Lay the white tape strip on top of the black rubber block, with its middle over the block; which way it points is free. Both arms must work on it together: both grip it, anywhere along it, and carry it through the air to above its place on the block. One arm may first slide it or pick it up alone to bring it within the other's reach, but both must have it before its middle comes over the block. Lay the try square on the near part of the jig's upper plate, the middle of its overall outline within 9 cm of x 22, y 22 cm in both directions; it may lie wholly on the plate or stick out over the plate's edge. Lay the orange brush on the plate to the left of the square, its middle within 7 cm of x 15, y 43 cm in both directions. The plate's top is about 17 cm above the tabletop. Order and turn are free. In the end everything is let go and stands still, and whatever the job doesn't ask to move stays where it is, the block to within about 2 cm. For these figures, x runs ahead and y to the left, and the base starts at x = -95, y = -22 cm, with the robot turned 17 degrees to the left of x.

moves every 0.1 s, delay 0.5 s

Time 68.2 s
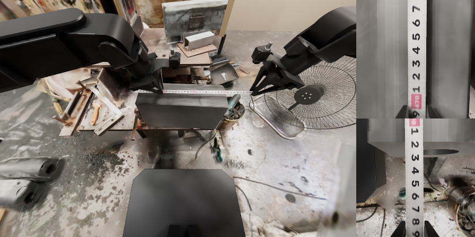C560 R559569314464593503505499600015e636511268 L487570319535593514495517402015e394521292

R503506498 L503500499
R503506498 L503499499
R503506498 L503499499
R503504498 L503499499
R503503499 L502498499
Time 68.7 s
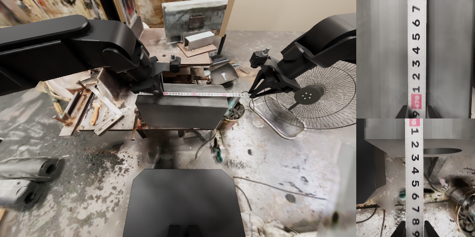C560 R559571314464593502505499600015e636512268 L487572319535593514495517402015e395522292

R502503499 L501498500
R502503499 L501498500
R502502499
R502502499
R501502499
R501502499
hold
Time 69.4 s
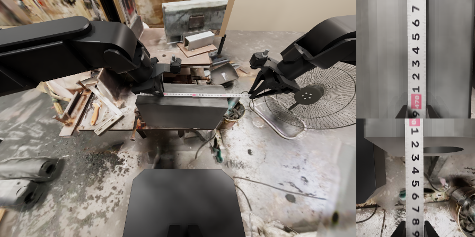C560 R560572314464593502505500600015e636512268 L487573318535593514495517402015e395522292

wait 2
R501501499500501500536 L500500500500501500540
R500501500500501500536 L500500500500501500540
R498498501500501502530 L499500501500500500533
R494492504502499503510 L499500500500500501513
R495493504
R497495504
R498496503
R499493502 L500495500
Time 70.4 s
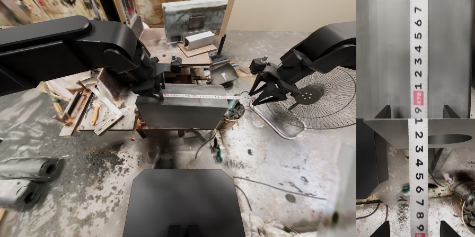C560 R562574312467594501506501600048e637513267 L488572318535592514494517402051e395522292

R499490501 L500489500
R499478501 L493482498500495499500
R499468502 L485478497500490498500
R498463503 L473485492500488498500
R498464501 L464491493501487498500
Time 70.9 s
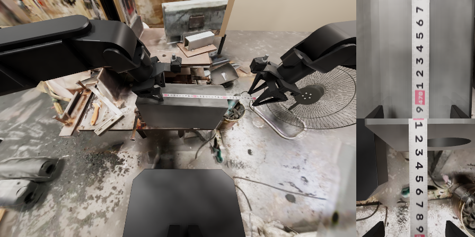C560 R561574313466594501506501600049e637512267 L487572318535593514494517402052e395521292

R498468501 L465496491500489499500e472492467
R498481501 L467500490499489498500e475493467
R499492500 L467503490499490498500
L463505489499489499500
L463508490499489499500
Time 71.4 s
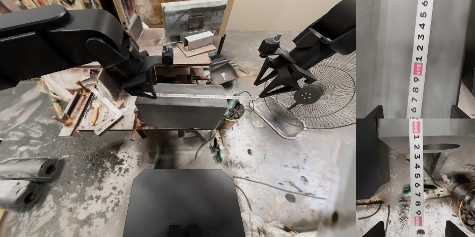C560 R561561313466594501506502600049e637508266 L478567317532593517509515402053e388518285

R499499499e498491500 L464511490498489499500
R499499499e498490500 L464513490498489500500
L464515494498488500500
R500502499 L465518496498488499500
L465520498498488499500
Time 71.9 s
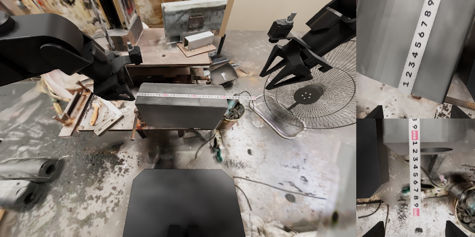C560 R561556313465594502506500600049e637505265 L461567314531592523528514405053e377515269

L464523501497487499500
L464527505496486499500
L465529506495486499500
Re498493500 L466530506496486500500
Re498492500 L466531506497486500500
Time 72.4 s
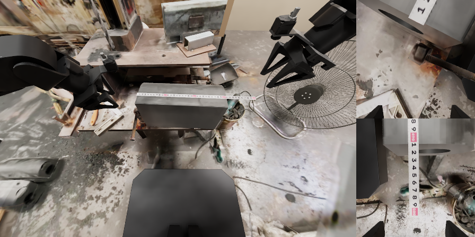C560 R561555314465594503506499600049e636504265 L447573311529593525543511410053e371515255

L469530503497488500500
L476522502497491501500
L482519502498492502500
L486518502499492501500
L489519500498493501500
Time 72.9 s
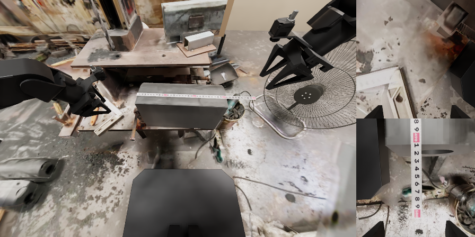C560 R561555313465594502506500600049e636503265 L435584313527593525560504420053e369515249

L491516501498494500500
L492513502499495500500e500508500
L492513501499496500500e500508499
L495510503500496500500
L494506507501496501500
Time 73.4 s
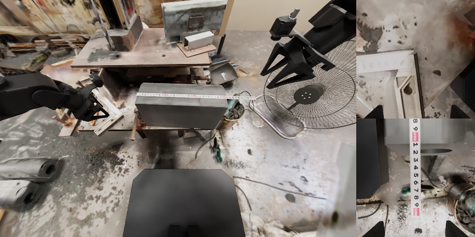C560 R561555313465594502506500600049e636502265 L427594314524594525571501429053e368517248

Re498494500 L496507506501497500500
Re498494500 L497506505
L497505504
L498503503
L498502503
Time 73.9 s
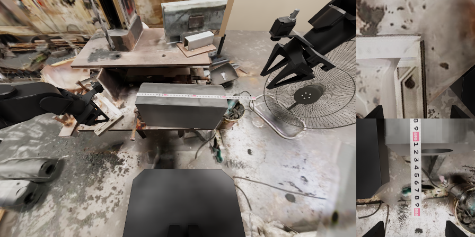C560 R561555313465594502506500600049e636501265 L424600313522595524575499434053e368519248

L499502503
L499502503
L499501503
L499500503
L499499502
hold
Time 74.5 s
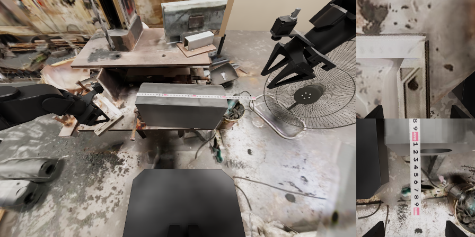C560 R561555313465594502506500600049e636500265 L424601313522594525576499435053e368519248

hold
hold
hold
L502507501
L503513502
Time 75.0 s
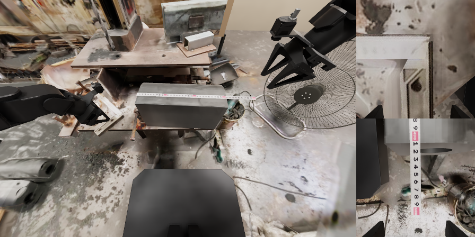C560 R561555313465594502506500600049e636500265 L423601314522594525576500435053e368520249

L503520501
L500521500
L499521498
L498515496
L499513496
L498512497
L499514496
L499512496
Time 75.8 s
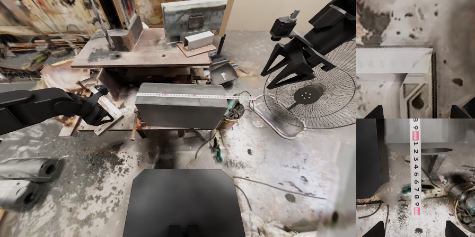C560 R561555313465594502506500600049e636500265 L425607316522594527576501435053e369523252

L499512496
L498512496
L498511496
L498507496
L499505496
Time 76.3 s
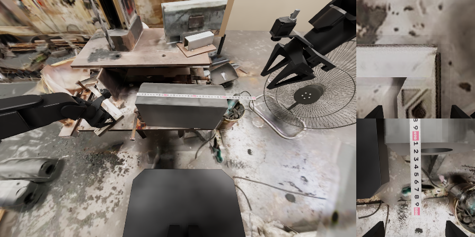C560 R561555313465594502506500600049e636500265 L425611316522594527576500435053e370525254

L499504496
L499504496
L499504496
L499503497
hold
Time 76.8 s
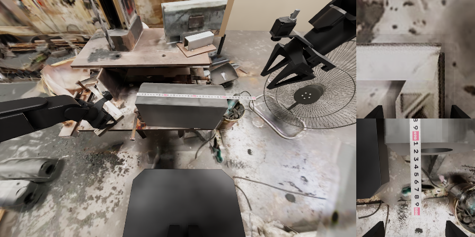C560 R561555313465594502506500600049e636500265 L425613316522594527576500436053e371526255

hold
hold
hold
L500500500500499500460
L500500500500500500460
L501500499500500500460
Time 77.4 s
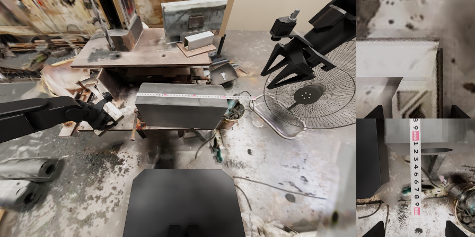C560 R561555313465594502506500600049e636500265 L424614315522594526576500435053e371526255

L500500499500500500465
L501500499500500500465
L501500500500500500465
L501495499
L501490499
L503479497500498500490
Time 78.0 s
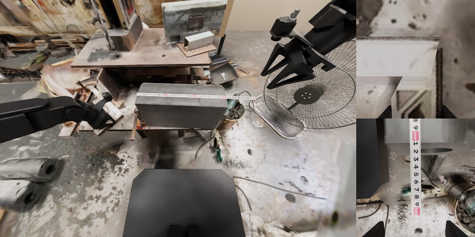C560 R561555313465594502506500600049e636500265 L424614316522594526577500436036e370526254

L508468495501496500490
L512454489502490498490
L512446488503485498490
L507444484502482499490
L502445484502481500490
L509437492505483499490
L518434492505485497490
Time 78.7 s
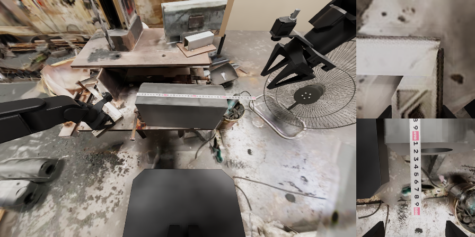C560 R561555313465594502506500600049e636500265 L427608313519595525581500441037e370523252

L527441507505495497490
L535448520504503498490
L537465533505504498490e513514543
L534478536505503498490e515514544
L523488533503500498490
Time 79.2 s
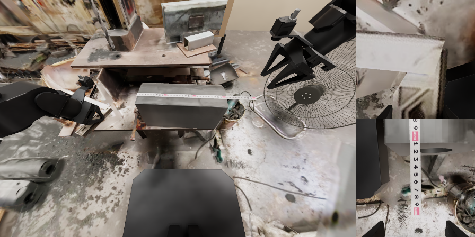C560 R561555313465594502506500600049e636500265 L427585305507596529597501475038e368518248

L513492525
L508487524503499500490
L507486522
L509487522e509488518
L507489518e507486514
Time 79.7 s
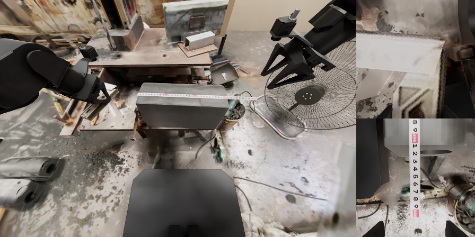C560 R561555313465594502506500600049e636500265 L441572314509595530596500472037e372520260

L504489513
L503491512502500500490
L505492511
L504491511
L504490511e505487507
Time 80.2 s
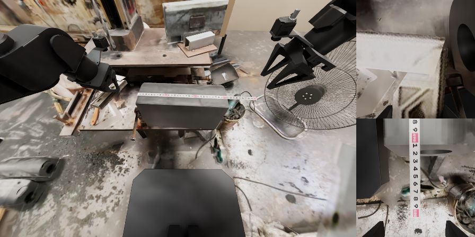C560 R561555313465594502506500600049e636500265 L446570323509595531596500472037e377521270

L504490511e504485506
L501490508
L501493506
L500495503
L500494504
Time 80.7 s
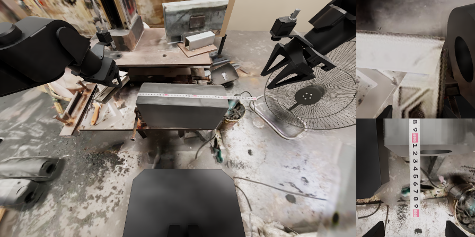C560 R561555313465594502506500600049e636500265 L448569326509595531596500471037e379519273

L501494504
L501495503
L501497502
hold
hold
L502499505
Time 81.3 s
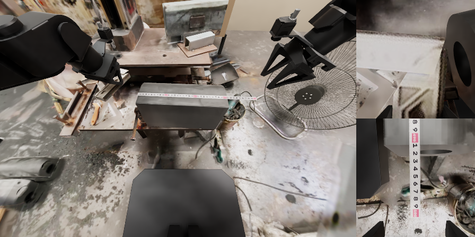C560 R561555313465594502506500600049e636500265 L448567328509594532596501472037e380516274

L505500509500498500490
L511500520500494500490
L516501529500492500490
L521502532500491500490
L522502531500490500490e531494535
L523501531500491501490e533492533
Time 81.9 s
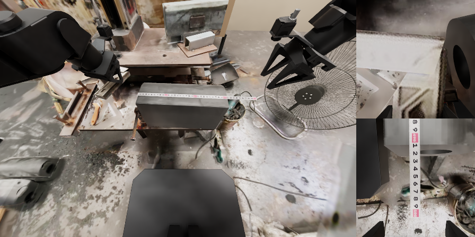C560 R561555313465594502506500600049e636500265 L449567330509594532596500473037e382516277

L513500519500495501490
L516502517501494501490
L521503516500490501490
L533503521500490501490
L526501515501495501490
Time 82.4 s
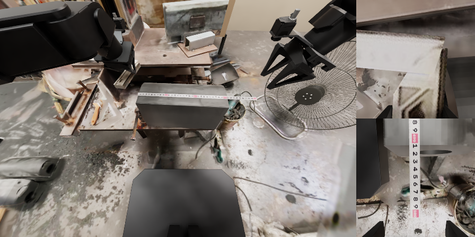C560 R561555313465594502506500600049e636500265 L458567342505594533599499487037e393516290

L519500516501494501490
L520501519501490501490
L530502523501489501490
L525501515501495501490
L518501518501494501490
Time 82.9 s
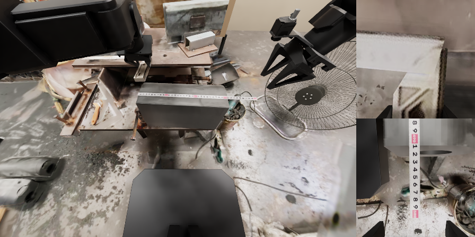C560 R561555313465594502506500600049e636500265 L473568351501595532600499500037e410515303

L515502523502491501490
L521502525502491501490
L519502516501495501490e529497508
L511503515501495501490e521497505
L506502513500494501490
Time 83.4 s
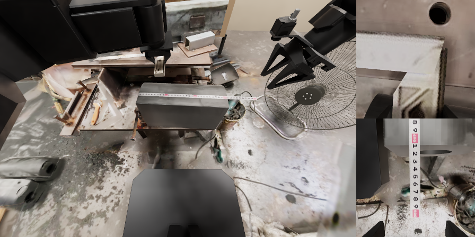C560 R561555313465594502506500600049e636500265 L483569358496595532599500514037e426515311

L507501515501494501490
L508501510500497500490
L505501508500497500490
L501503507
L502506506
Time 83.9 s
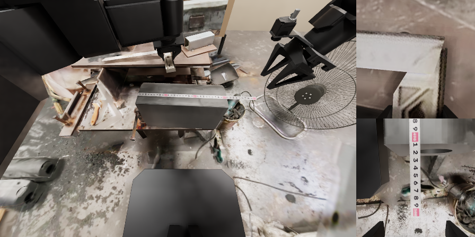C560 R561555313465594502506500600049e636500265 L491570366492595532597500525037e437515314

L502508504
L501510504
L501509503
L501509501
L501507499
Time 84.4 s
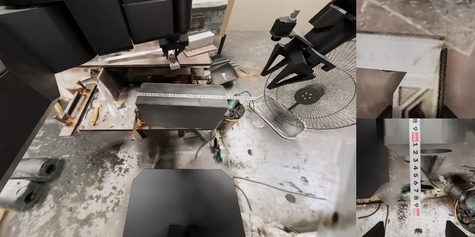C560 R561555313465594502506500600049e636500265 L494570369490594531596500529037e443515315

L500506499
L501506499
L500506499
L500506499
L500506499
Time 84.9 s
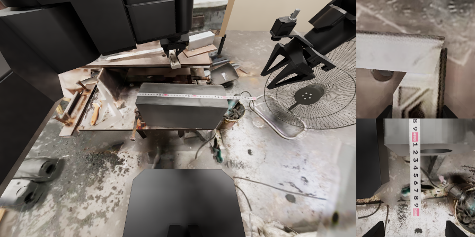C560 R561555313465594502506500600049e636500265 L494571371490594532596501529037e444516315

L500506498
L500506498
L500506498
L500505498
L499504499
L499503499
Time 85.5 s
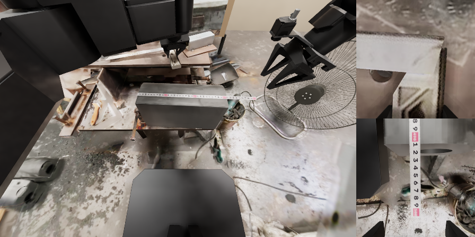C560 R561555313465594502506500600049e636500265 L494571371490594532596500529037e444516315

L499502499
L499502499
L499502499
L499502499
L499502499
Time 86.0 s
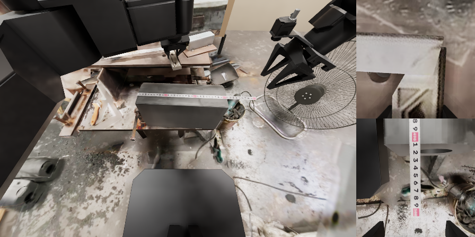C560 R561555313465594502506500600049e636500265 L495571371490594533596500529037e444517315

L499502499
L499502499
L499502499
L499502499
L499502499500501500520
L499502499500501500520
L499502499500501500519
L499497500500500500505
L499498500
L499497501
L500497501
L500494501501502501500
L500490501501505501500
L500482500500511500500
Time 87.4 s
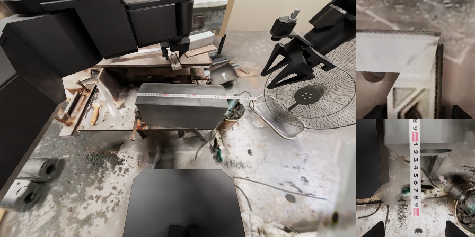C560 R561555313465594502506500600049e636500265 L495573371491594532596500528055e443516315

L499473500501516500500
L484467495502512500500
L472468488501507499500
L467481481500503499500
L468489479
L471494477499502500500
L481494484
L478493486
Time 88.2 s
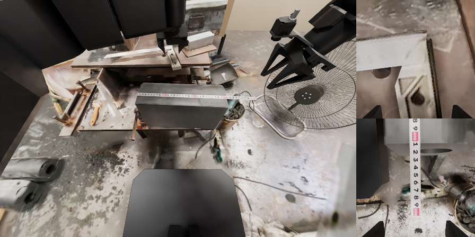C560 R561555313465594502506500600049e636500265 L491564368497595532600500510055e435511313

L475493483
L467494479e465489481
L476494485500500499500e476489485
L478492486
L476493484
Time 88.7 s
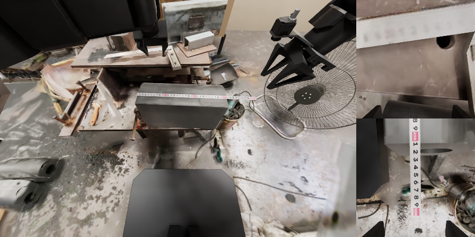C560 R561555313465594502506500600049e636500265 L478563361497595531600501510055e420509308

L468495479501500500500
L476495486
L479498486
L476500483501500500500
L468502478
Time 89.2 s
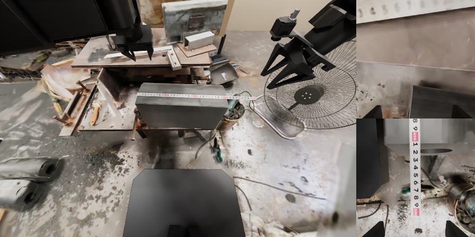C560 R561555313465594502506500600049e636500265 L465564352497596528600500509055e408507301

L477501485500499500500
L480506484499499500500
L477510482
L470514476499499500500
L477510483
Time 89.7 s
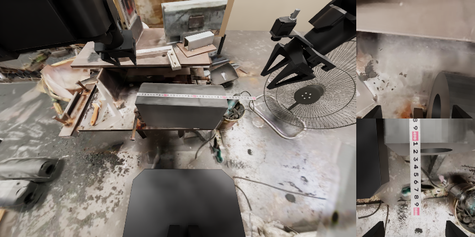C560 R561555313465594502506500600049e636500265 L451564344496596529599500512055e396508292

L481511485499499499500
L477513485500499499500
L469517481499497500500
L477510487
L482511492501499499500
